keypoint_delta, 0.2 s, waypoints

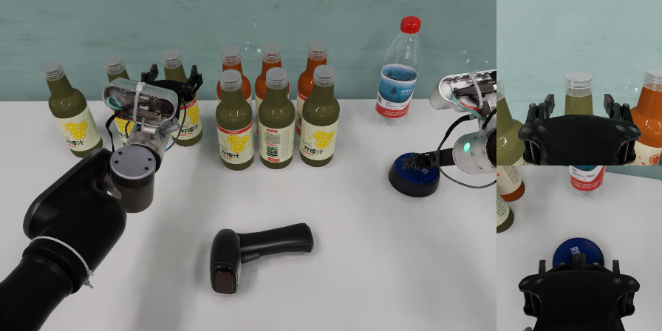R 279 528 489, -10 77 63, 99 0 15, 0. L -152 425 624, 10 0 99, 99 0 -10, 66. Camera 588, -3 73 68, 100 4 0

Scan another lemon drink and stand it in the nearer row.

L501500500457498504539498496
